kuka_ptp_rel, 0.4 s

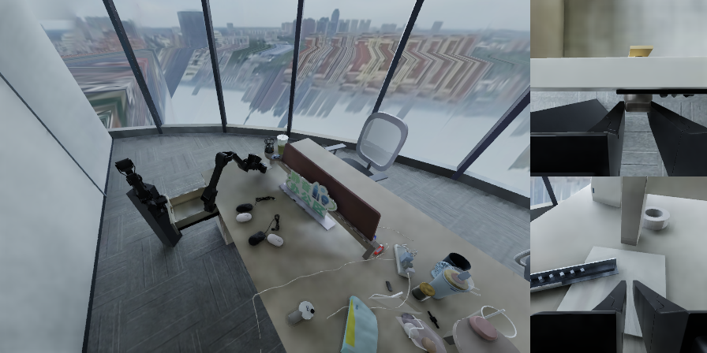R joints -20 127 68 30 3 2, 529 -512 33, 80 -35 -49, -40 -92 1, 6. L joints -118 126 24 16 -23 -75, -34 102 -142, 31 -24 -92, -66 -75 -3, 18. Camera -640 -915 991, 72 23 -66, 31 -95 0

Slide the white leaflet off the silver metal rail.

R: PTP_REL {A1 -0.64, A2 6.77, A3 5.96, A4 1.44, A5 -0.55, A6 -0.16}
R: GRIP(7.1)
L: GRIP(12.6)
